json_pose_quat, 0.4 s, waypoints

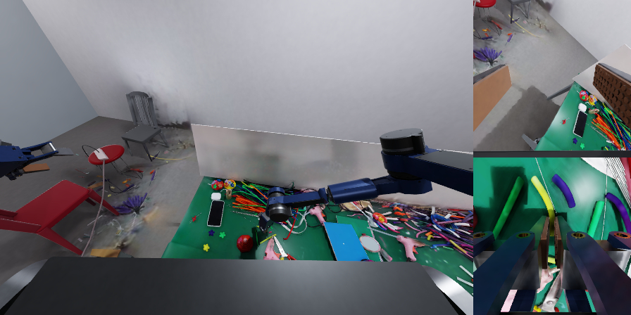R 341 -151 17, 0 -1 -100, 62 -78 1, 5. L 336 525 511, 77 1 -64, 34 -85 41, 75. Base. Camera 16 -1 822, 74 0 -67, 1 -100 1
{"right": {"position": [0.341, -0.151, 0.017], "rotation": [0.003, 0.944, 0.329, 0.000], "gripper": 0.005}, "left": {"position": [0.336, 0.525, 0.511], "rotation": [0.115, 0.869, 0.250, 0.411], "gripper": 0.075}, "base": [0.000, 0.000, 0.000]}

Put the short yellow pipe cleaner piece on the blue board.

{"right": {"position": [0.338, -0.151, 0.090], "rotation": [0.000, 0.944, 0.331, -0.002], "gripper": 0.000}, "base": [0.000, 0.000, -0.001]}
